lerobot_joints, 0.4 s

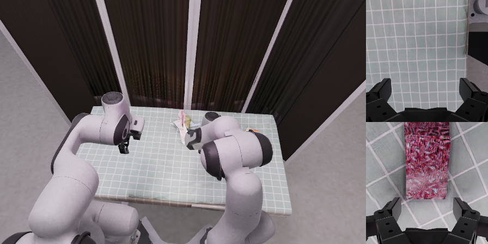R joints 26 22 -12 -134 10 156 78, 495 -132 32, -1 0 -100, -89 45 1, 66. L joints -1 -42 -1 -154 -1 113 45, 331 238 315, 2 0 -100, -100 3 -2, 85. Camera -143 -30 1227, 56 3 -83, 10 -99 3
{"right_j1.pos": 26.3, "right_j2.pos": 22.3, "right_j3.pos": -11.5, "right_j4.pos": -134.4, "right_j5.pos": 10.4, "right_j6.pos": 155.8, "right_j7.pos": 77.8, "right_grip.pos": 78, "left_j1.pos": -0.9, "left_j2.pos": -41.6, "left_j3.pos": -1.1, "left_j4.pos": -153.6, "left_j5.pos": -0.8, "left_j6.pos": 112.9, "left_j7.pos": 45.3, "left_grip.pos": 100}

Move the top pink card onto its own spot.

{"right_j1.pos": 25.9, "right_j2.pos": 24.5, "right_j3.pos": -11.0, "right_j4.pos": -133.7, "right_j5.pos": 11.4, "right_j6.pos": 157.0, "right_j7.pos": 77.3, "right_grip.pos": 78, "left_j1.pos": -0.9, "left_j2.pos": -41.6, "left_j3.pos": -1.1, "left_j4.pos": -153.6, "left_j5.pos": -0.8, "left_j6.pos": 112.9, "left_j7.pos": 45.3, "left_grip.pos": 100}
